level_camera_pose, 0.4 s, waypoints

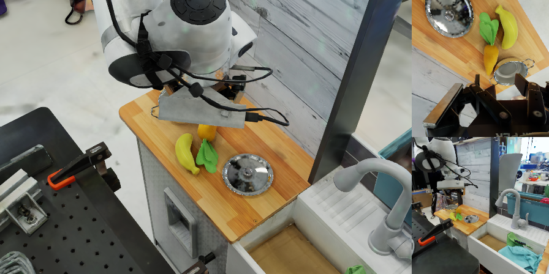R 1 729 656, 3 93 35, -99 -1 11, 61. Camera 853, 0 79 62, 100 0 0
R500682414503593535401499511061

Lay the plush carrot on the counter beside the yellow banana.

R500683414504594535401499511060
